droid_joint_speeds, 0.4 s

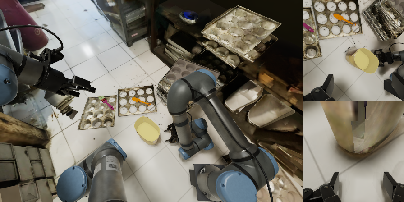R joints -59 -168 -140 56 131 -57, 267 -92 32, -13 68 -72, 99 11 -8, 70. L joints -47 -59 -115 -105 66 42, 331 284 561, 17 -40 -90, 0 -91 41, 88. Camera 76 1 1005, 45 2 -89, 3 -100 -1

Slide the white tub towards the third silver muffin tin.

[0.19, 0.00, 0.06, 0.06, -0.06, 0.14, 0.11, 0.00, 0.00, 0.00, 0.00, 0.00, 0.00, 0.00]
